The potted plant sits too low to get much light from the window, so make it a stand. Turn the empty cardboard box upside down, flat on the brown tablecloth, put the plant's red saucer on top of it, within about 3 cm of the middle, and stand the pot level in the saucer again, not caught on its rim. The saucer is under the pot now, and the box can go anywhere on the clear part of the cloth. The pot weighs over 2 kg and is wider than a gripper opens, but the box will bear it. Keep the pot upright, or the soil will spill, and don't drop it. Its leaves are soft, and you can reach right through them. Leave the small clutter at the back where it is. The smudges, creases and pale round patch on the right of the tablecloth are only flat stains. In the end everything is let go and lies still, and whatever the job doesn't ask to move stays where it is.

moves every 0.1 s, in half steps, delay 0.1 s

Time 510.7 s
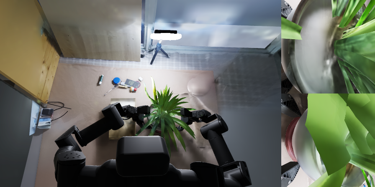C568 R548805319428569503506502600099e607736233 L527807320570571497497499400099e420742268

R517444489504498504500 L559422475502506490500
R531450478504498506500 L574428464504506490500
R525466481 L568442467504506490500
R525476479 L572452464504506490500
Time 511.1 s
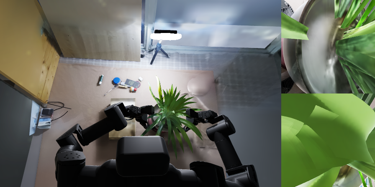C568 R555797315428569503506502600099e612731228 L533799317570571497497499400099e422743269

R533476474 L582458458502506492500
R527478477 L576460460502506490500
R527482477 L580460458502506490500
R533482472502498506500 L586462452502506490500
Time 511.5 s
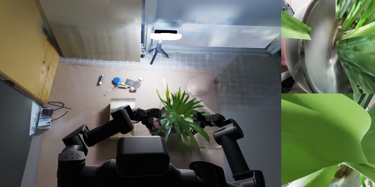C568 R564796310428570504507501600099e615727223 L541797312570572497497499400100e428744269

R531484472 L586460452502506490500
R531486472 L586462450501508488500
R535486470502498506500 L594464447501508488500
R529486473502498506500 L588464450501506488500
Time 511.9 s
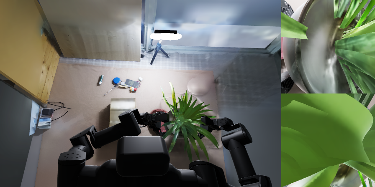C568 R574796305429570504507501600100e618723219 L552797306569572498497499400100e436746268

R525496473502498506500 L576480454501506488500
R525506475504498506500 L570496458501508488500
R511502483502498506500 L556490467500508490500
R496512496502498506500 L537494480500506490500
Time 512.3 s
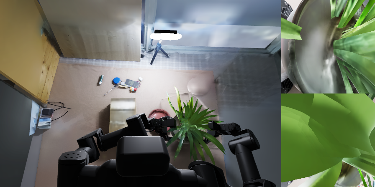C568 R582798298429570503506502600100e619722217 L560801300570572497496499400100e442748266

R486522505504498506500 L530500491502504490500e500498508
R484522505504498506500 L525500489502504490500e498496510
R484516507504498506500 L524494493502504490500
R489510511 L524488497502504490500
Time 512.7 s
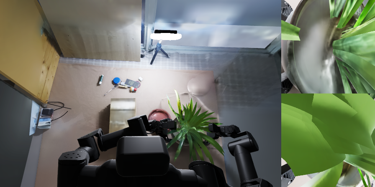C568 R583804297428569503506502600100e617724218 L561807299570571496496499400100e442748266

R490510506 L522488493502504492500
R490502506 L522482493502504492500
R490502506 L522482493502504490500
R492506504 L520486491500504492500
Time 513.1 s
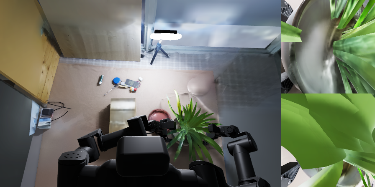C568 R583806298427569503505501600100e616726220 L561809299571571497495500400100e442748267

R492508504 L518490491500502494500e498496510
R492510504 L515494489500502494500e497494512
R494510502 L511498489500504494500
R494508502 L509500490
